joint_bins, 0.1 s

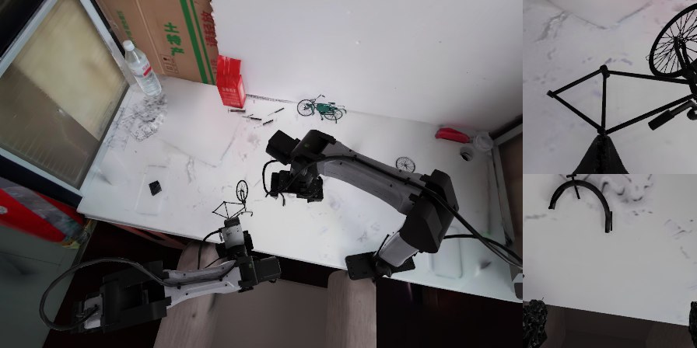R joints 43 101 83 -73 -9 56, 215 -164 119, -12 10 -99, -25 -97 -7, 94. L joints -85 129 83 -50 -67 -97, 184 30 46, 91 11 -39, 11 -99 -2, 2. Camera -2 -37 854, 38 -6 -92, -16 -99 0

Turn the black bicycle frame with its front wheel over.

128 128 128 128 128 128 254 133 116 124 134 143 138 0
